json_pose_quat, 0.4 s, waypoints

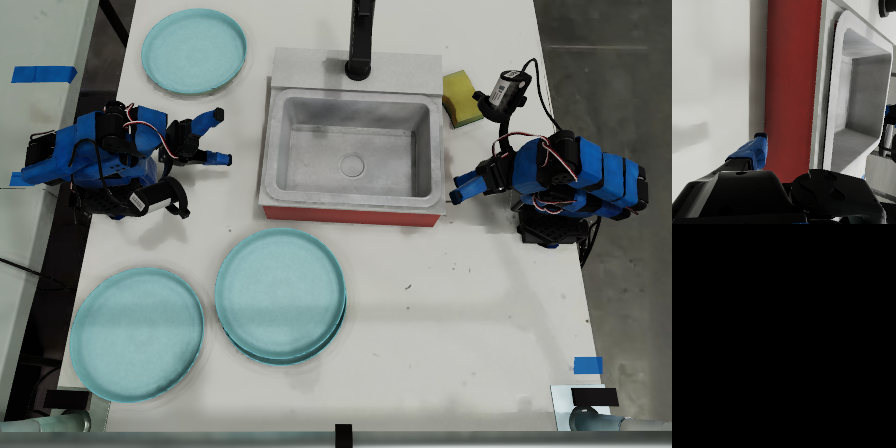R 12 -184 63, 7 60 -80, 59 -67 -45, 114. L 30 156 75, 14 -77 -63, 6 -63 78, 114. Camera -279 -17 669, 34 1 -94, 7 -100 1
{"right": {"position": [0.012, -0.184, 0.063], "rotation": [0.290, -0.904, -0.285, -0.133], "gripper": 0.114}, "left": {"position": [0.030, 0.156, 0.075], "rotation": [0.428, 0.900, 0.057, 0.051], "gripper": 0.114}}

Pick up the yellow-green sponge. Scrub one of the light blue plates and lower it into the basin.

{"right": {"position": [0.056, -0.194, 0.074], "rotation": [0.237, -0.918, -0.256, -0.188], "gripper": 0.097}, "left": {"position": [0.005, 0.153, 0.083], "rotation": [0.389, 0.917, -0.062, 0.055], "gripper": 0.086}}
